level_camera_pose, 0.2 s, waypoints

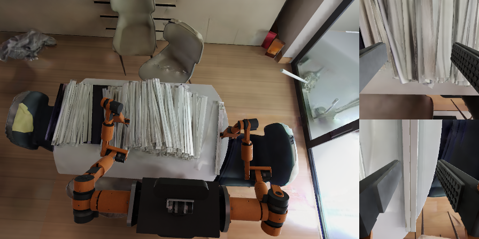R 341 1326 406, -1 100 8, 99 1 -10, 43. L -358 1235 458, 0 100 -1, 100 0 -4, 73. Camera 1463, 2 93 38, 100 -2 0
R585832351499600508599501490043 L410809364500600499600500496073

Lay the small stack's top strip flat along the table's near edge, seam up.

R582838354499600504599501489046 L410809364500600499600499495073
